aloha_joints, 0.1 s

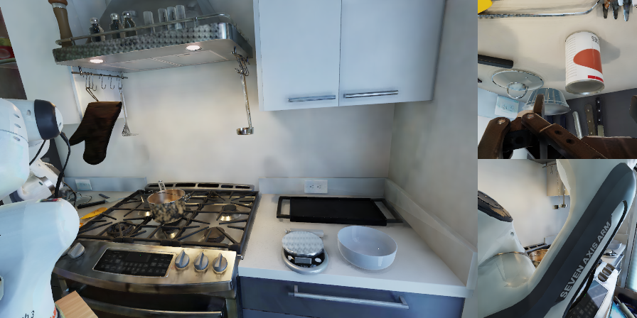R joints 67 39 4 -101 -36 188 24, 192 794 180, 12 72 -69, -99 16 -1, 87. Camera -2 -563 566, 75 61 -25, 61 -79 -7
[1.174, 0.673, 0.073, -1.761, -0.621, 3.281, 0.421, 0.99]

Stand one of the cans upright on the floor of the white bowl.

[1.126, 0.865, 0.174, -1.525, -0.622, 3.221, 0.347, 0.99]
